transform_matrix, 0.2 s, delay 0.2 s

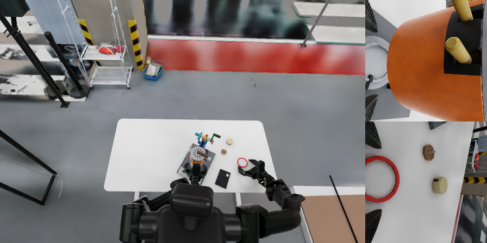R 493 -411 1, 75 44 -50, 50 -87 -1, 96. L 465 -73 37, 86 -11 -49, -11 -99 1, 96. Camera -109 45 1399, 56 -1 -83, 2 -100 2
right matrix: 0.437 0.500 0.747 0.493 0.246 -0.866 0.436 -0.411 0.865 -0.007 -0.502 0.001; gripper: 0.096
left matrix: 0.492 -0.114 0.863 0.465 -0.046 -0.993 -0.105 -0.073 0.869 0.012 -0.494 0.037; gripper: 0.096

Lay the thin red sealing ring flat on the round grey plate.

right matrix: 0.437 0.501 0.747 0.494 0.244 -0.866 0.437 -0.411 0.866 -0.009 -0.500 0.002; gripper: 0.092
left matrix: 0.492 -0.114 0.863 0.466 -0.047 -0.993 -0.104 -0.073 0.869 0.011 -0.494 0.037
